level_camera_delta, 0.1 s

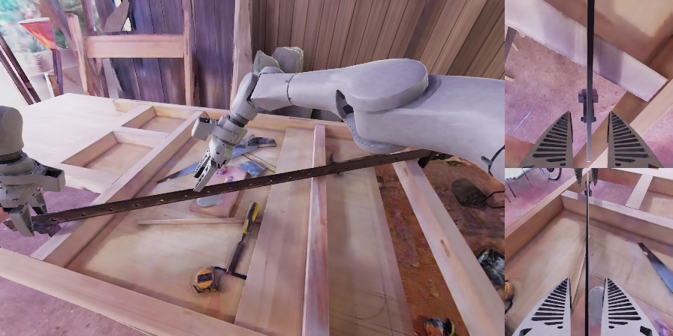R -181 451 496, -56 81 -16, -24 2 97, 59. L -653 508 374, -29 95 -8, 26 -1 -97, 64. Base. Camera 601, 0 63 78, 100 0 0

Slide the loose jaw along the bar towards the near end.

R500464498500500500501 L500464497499500500502
